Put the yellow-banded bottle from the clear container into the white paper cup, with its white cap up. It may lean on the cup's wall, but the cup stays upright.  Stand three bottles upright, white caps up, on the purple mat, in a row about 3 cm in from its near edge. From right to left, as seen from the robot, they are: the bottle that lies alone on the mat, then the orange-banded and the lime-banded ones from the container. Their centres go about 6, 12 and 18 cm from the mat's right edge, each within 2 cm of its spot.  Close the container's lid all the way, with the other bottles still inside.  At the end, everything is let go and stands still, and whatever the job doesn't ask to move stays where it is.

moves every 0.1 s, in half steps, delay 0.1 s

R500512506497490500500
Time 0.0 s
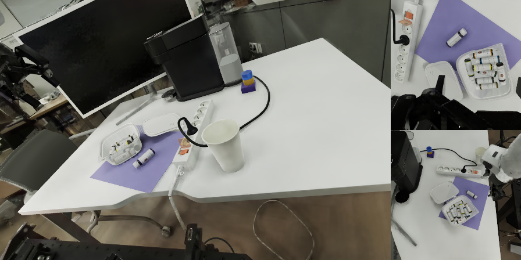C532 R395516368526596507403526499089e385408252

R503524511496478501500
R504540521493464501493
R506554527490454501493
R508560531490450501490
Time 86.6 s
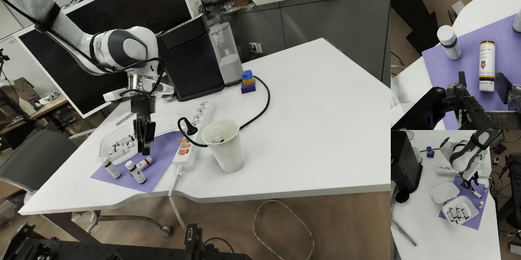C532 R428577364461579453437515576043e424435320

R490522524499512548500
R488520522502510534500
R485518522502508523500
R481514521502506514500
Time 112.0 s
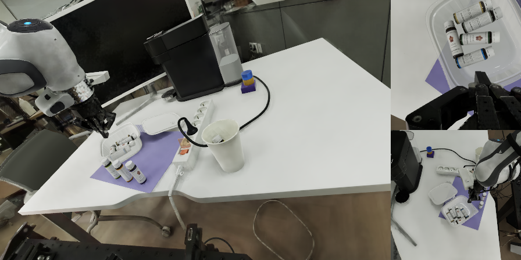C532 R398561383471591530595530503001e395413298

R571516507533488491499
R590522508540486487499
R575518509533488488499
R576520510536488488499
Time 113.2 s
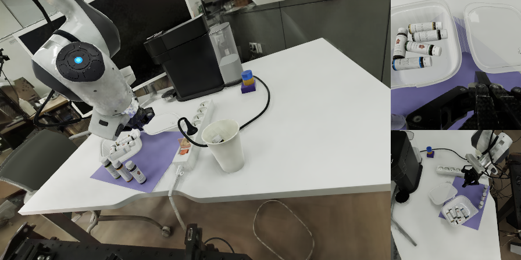C532 R428566385472570566595509531001e408418306

R544556508516496490499
R527568511509500492499
R512568513504500493499
R505570511
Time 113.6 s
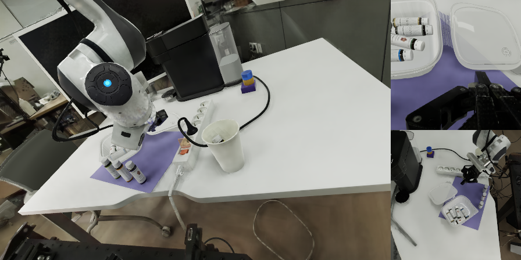C532 R435572386473564571594502534001e414423312

R504562510
R505554509
R504544507e516530529
R501538504e515526522
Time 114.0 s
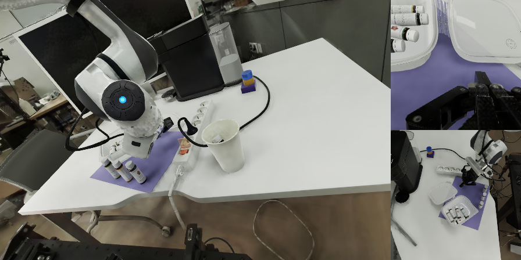C532 R435580388472564571594502535001e416429318

R498532504
R497528503
R497528503
R496528501
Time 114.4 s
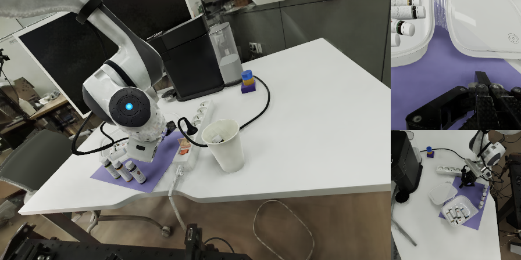C532 R436584388473564571594501535001e417432321

R496526501
R497520500
R497514500
R497510500
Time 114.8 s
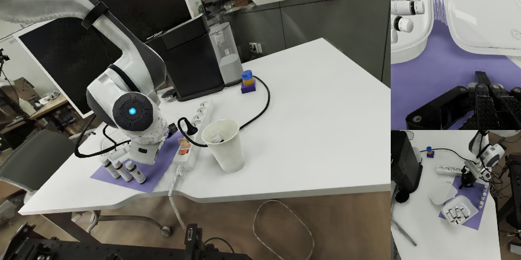C532 R436586389472565571594501535001e418434322

R497508500
R496506498
R497506497
R497506494
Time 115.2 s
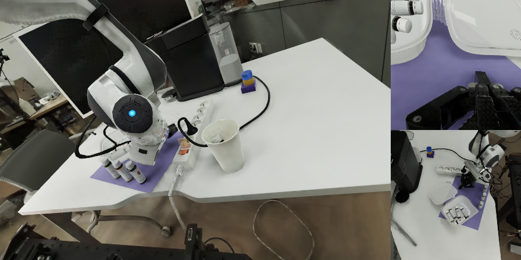C532 R435587389473564572594501534001e418434323

R500504494
R500502494
R500500494
hold
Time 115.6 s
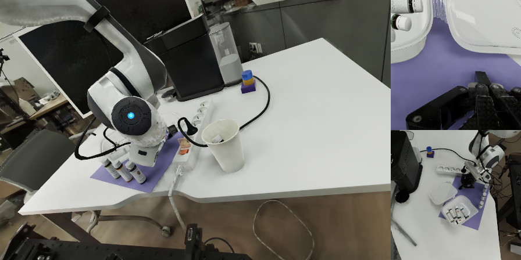C532 R435587389474564572594500534001e418435323

hold
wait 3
R496498504
R491498514
R487498521
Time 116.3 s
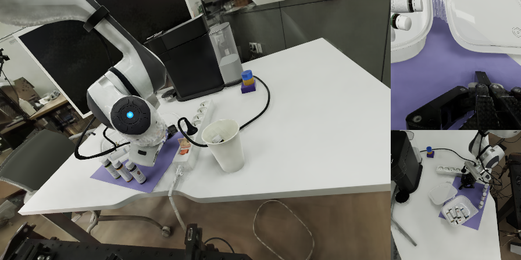C532 R435587389474565572594500534001e418434323

R482498531
R479498536
R481496541
R482498542
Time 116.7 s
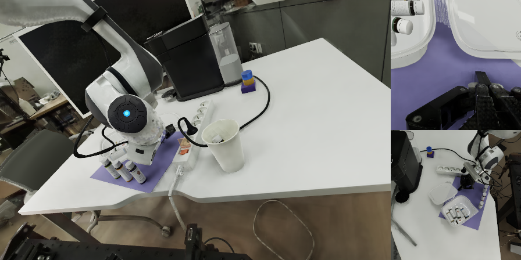C532 R433587391475565571594500534001e418434323

R485498542
R491500534
R494502525
R498502518
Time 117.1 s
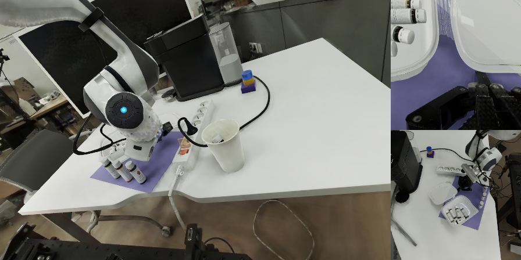C532 R431586395475565571594499534001e416434323

R500504517
R500504517
R500504517
R501494516503502506499
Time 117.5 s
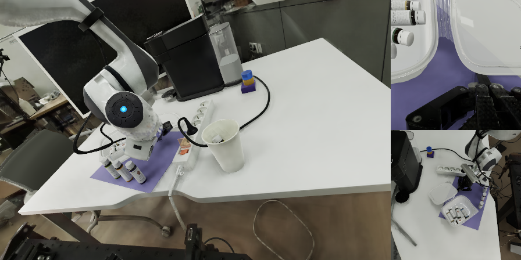C532 R431586395475565571594499534001e416434324

R505482514507500507499
R507470510511500506499
R507458507514500506499
R503446500514498506499
